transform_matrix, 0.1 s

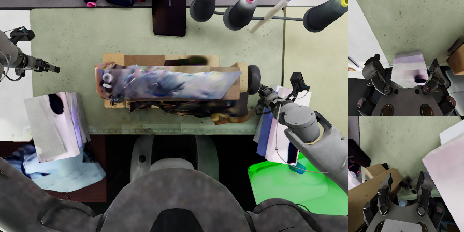R 338 -337 116, 47 16 -87, -67 -58 -47, 67. L 421 519 131, -14 0 -99, 1 -100 0, 117. Camera 298 -2 938, -7 1 -100, -1 -100 -1
right matrix: 0.577 -0.670 0.467 0.338 -0.801 -0.575 0.164 -0.337 0.159 -0.469 -0.869 0.116; gripper: 0.067
left matrix: 0.990 0.008 -0.141 0.421 0.008 -1.000 0.000 0.519 -0.141 -0.001 -0.990 0.131; gripper: 0.117

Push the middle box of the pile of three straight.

right matrix: 0.573 -0.673 0.468 0.339 -0.803 -0.574 0.159 -0.333 0.162 -0.467 -0.869 0.116
left matrix: 0.990 0.009 -0.141 0.421 0.009 -1.000 0.000 0.519 -0.141 -0.001 -0.990 0.131; gripper: 0.119
